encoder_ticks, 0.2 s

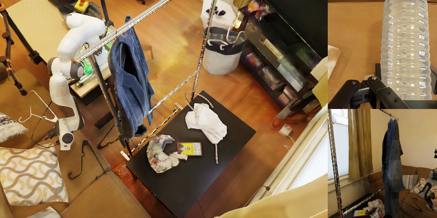R joints -61 86 2 -65 -44 127 -32, 211 -564 42, -56 -7 -82, -9 100 -3, 60. Camera 1223 -482 1827, -33 32 -89, 69 72 0
1351,3027,2072,1303,1552,3498,1679,60

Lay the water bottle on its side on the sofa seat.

1347,3091,2079,1396,1573,3455,1651,20
